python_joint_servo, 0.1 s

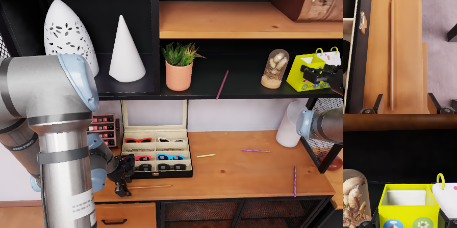R joints -110 -102 -122 32 121 -7, 582 -504 555, 96 20 -18, 21 -98 0, 70. L joints -82 -131 -128 -13 70 96, 473 140 38, 2 -34 -94, -100 -4 0, 62. Camera -111 2 947, 76 -4 -65, -4 -100 2
right.servo_j([-1.921, -1.782, -2.123, 0.551, 2.118, -0.118])
right.gripper.move(0.070)
left.servo_j([-1.427, -2.290, -2.234, -0.222, 1.225, 1.673])
left.gripper.move(0.062)

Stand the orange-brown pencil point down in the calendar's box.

right.servo_j([-1.974, -1.731, -2.173, 0.543, 2.169, -0.132])
right.gripper.move(0.029)
left.servo_j([-1.426, -2.288, -2.234, -0.223, 1.226, 1.674])
